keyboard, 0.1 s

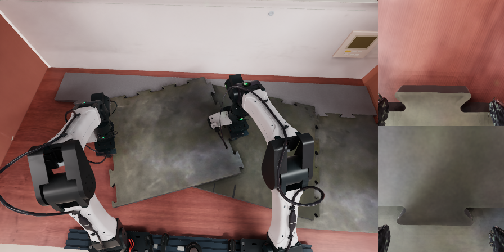R 161 756 368, -4 100 -3, -26 1 97, 83. L -327 773 305, -21 98 -7, -25 1 97, 83. Camera 832, -1 89 45, 100 1 0

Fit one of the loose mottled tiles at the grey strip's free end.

R> f3 x1 L> f3 x1
